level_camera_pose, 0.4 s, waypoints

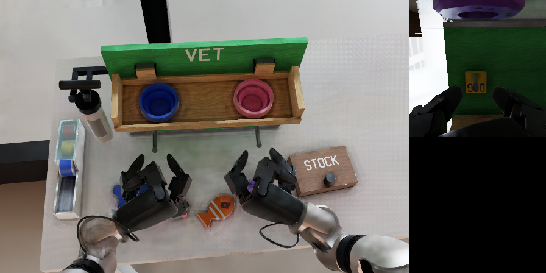R 93 677 294, -6 4 100, -100 -1 -6, 37, tips -12 60 129, -14 106 127, -47 42 59. L -83 680 284, -3 4 100, 100 1 3, 37, tips 8 61 125, 9 107 133, 45 42 55. Camera 776, 0 90 44, 100 0 0
R523669324494504600400499494037t500500500i500500500m500500500 L479670321497504600600501503037t500500500i500500500m500500500

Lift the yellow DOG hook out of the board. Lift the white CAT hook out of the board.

R524669324497503600400500497034t500499500 L478669322495503600600500505034
